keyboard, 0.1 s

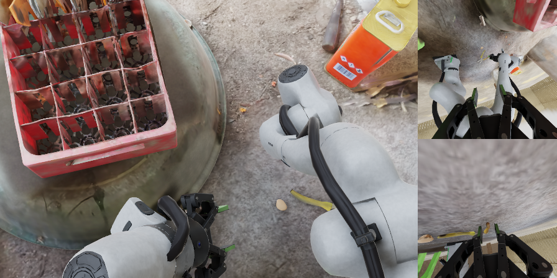R 407 1414 308, 43 78 -44, 79 -10 60, 37. L 85 939 97, 54 80 27, -18 -20 96, 60. Camera 1442, 6 96 26, 100 -6 0

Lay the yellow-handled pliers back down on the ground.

R> a4 r13 w5 z8 L> x1
